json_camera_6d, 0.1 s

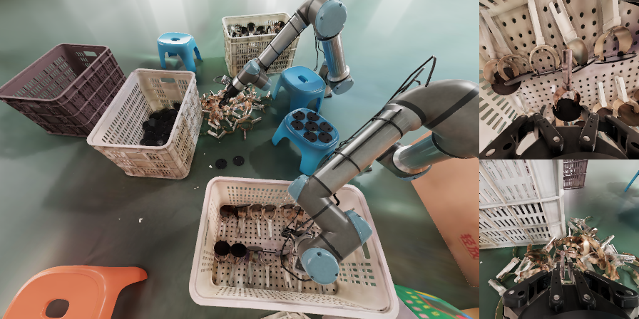R -120 -352 1103, -62 42 66, 10 -79 60, 21. L 234 297 711, 14 14 98, -95 -28 17, 78. Camera 837, 0 -52 -85
{"right": {"position": [-0.120, -0.352, 1.103], "rotation": [-0.780, -0.439, -0.446, 0.104, -0.793, 0.600], "gripper": 0.021}, "left": {"position": [0.234, 0.297, 0.711], "rotation": [-0.297, 0.950, -0.093, -0.945, -0.279, 0.170], "gripper": 0.078}}

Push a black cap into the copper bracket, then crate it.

{"right": {"position": [-0.129, -0.345, 1.115], "rotation": [-0.782, -0.439, -0.444, 0.105, -0.793, 0.600], "gripper": 0.021}, "left": {"position": [0.234, 0.297, 0.711], "rotation": [-0.297, 0.950, -0.092, -0.945, -0.279, 0.170], "gripper": 0.078}}
